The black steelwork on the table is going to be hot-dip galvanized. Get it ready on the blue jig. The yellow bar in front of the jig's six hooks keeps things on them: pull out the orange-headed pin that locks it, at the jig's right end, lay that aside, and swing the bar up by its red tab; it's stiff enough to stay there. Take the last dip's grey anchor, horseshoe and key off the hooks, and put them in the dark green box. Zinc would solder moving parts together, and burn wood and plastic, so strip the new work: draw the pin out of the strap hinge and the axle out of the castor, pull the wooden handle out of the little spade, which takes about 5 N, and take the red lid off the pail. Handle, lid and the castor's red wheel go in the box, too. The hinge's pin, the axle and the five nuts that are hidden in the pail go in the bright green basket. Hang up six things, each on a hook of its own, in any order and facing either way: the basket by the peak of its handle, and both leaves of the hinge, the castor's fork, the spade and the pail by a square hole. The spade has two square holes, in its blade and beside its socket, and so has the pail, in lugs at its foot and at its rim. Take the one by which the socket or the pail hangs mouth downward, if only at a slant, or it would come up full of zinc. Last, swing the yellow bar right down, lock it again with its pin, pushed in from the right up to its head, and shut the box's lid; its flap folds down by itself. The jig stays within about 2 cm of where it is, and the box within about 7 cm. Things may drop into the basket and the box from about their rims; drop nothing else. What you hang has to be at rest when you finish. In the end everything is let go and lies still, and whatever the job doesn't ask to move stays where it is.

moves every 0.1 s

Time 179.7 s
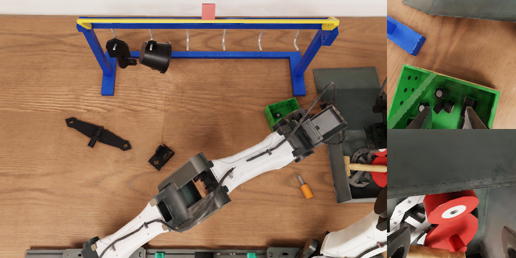C570 R629707310525597500597475503077 L575706325533577555553533422027

R500497501
R500497501
R500497501 L498494497
R500496501 L497487495
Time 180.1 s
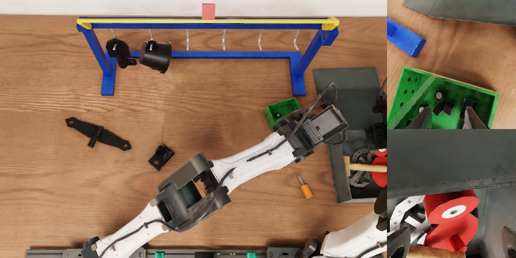C570 R629707310525597500597475503077 L575706325533576555553533422027

R500496501 L494469492
R500497501 L493449490
R501490500 L482439491498494496535
R501483500 L474431495498488492535
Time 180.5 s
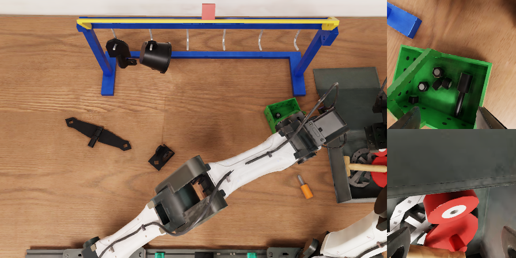C570 R629707310525597500597475503077 L570705321527582551550534420045

R502465500 L455447495493478492516
R505446504504501498500 L437473493487470494500
R488447510506492497489 L425497491482463495500
R469458511506483498489 L419507494480458495500
